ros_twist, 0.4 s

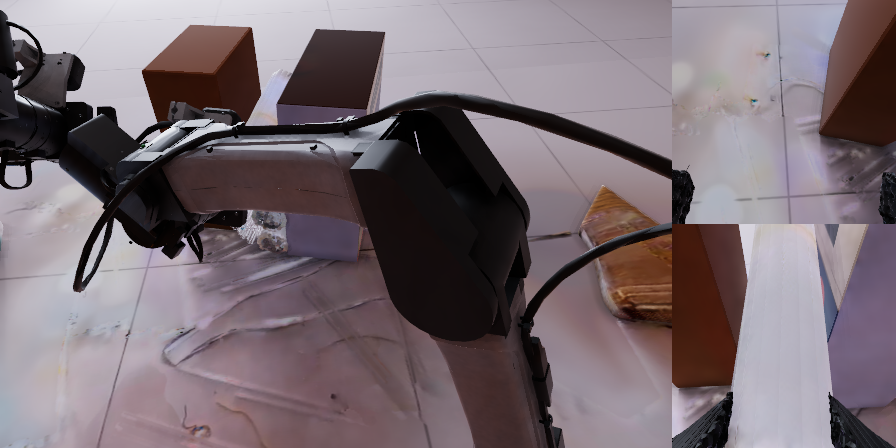R 420 -12 208, 78 -45 -44, -50 -87 -1, 41. L 516 167 242, 71 -21 -68, -28 -96 1, 90. Camera -99 -4 585, 71 -20 -67, -29 -96 -2

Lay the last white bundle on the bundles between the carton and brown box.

right_twist: {linear: {x: 0.107, y: -0.041, z: -0.015}, angular: {x: 0.03, y: 0.18, z: 0.03}}
right_gripper: {position: 0.000}
left_twist: {linear: {x: -0.001, y: 0.000, z: -0.001}, angular: {x: 0.01, y: 0.01, z: 0.00}}
left_gripper: {position: 0.090}
